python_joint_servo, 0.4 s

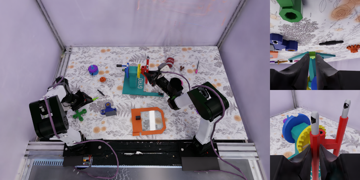R joints 28 105 35 77 -14 2, 389 -36 181, 71 69 15, 69 -72 0, 14. L joints 14 88 46 -46 22 -102, 272 300 58, 20 -34 -92, 87 50 1, 10. Camera -194 15 965, 51 2 -86, 1 -100 -1
right.servo_j([0.496, 1.840, 0.616, 1.344, -0.247, 0.029])
right.gripper.move(0.014)
left.servo_j([0.243, 1.533, 0.805, -0.802, 0.391, -1.774])
left.gripper.move(0.010)

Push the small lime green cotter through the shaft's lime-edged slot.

right.gripper.move(0.000)
left.servo_j([0.224, 1.559, 0.933, -0.865, 0.449, -1.603])
left.gripper.move(0.000)
